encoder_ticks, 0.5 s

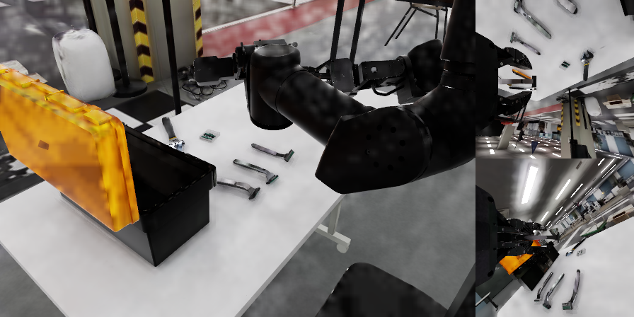R joints 21 -21 20 -102 -133 20 3, 371 -26 208, 77 63 -9, -45 43 -78, 15. L joints 1 14 -17 -105 105 26 45, 441 5 182, 53 -58 -62, 45 -43 78, 59. Camera -36 663 544, 51 -65 -57, -79 -62 0
2292,1813,2273,888,530,2281,2083,15,2061,2206,1851,857,3246,2344,2555,59

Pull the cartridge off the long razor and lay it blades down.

2293,1805,2276,882,526,2273,2083,0,2030,2209,1781,894,3213,2263,2517,60
